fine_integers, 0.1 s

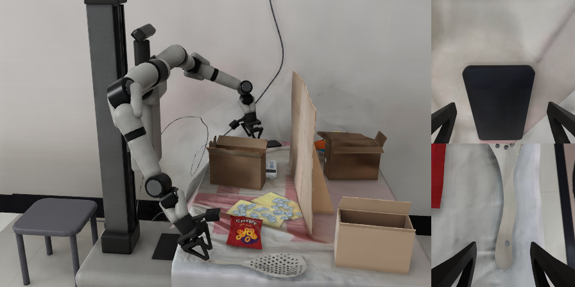R 295 -541 40, 59 -3 -81, -5 -100 0, 53. L 397 475 50, 14 7 -99, -42 91 0, 89. Camera 450 -1750 826, -10 93 -34, 99 11 0
29469,-54101,4040,29747,-758,9654,5312,39713,47464,5028,-6386,29189,568,8851

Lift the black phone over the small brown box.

29017,-54016,5044,29815,-797,9468,5482,39711,47465,5027,-6397,29194,574,8990
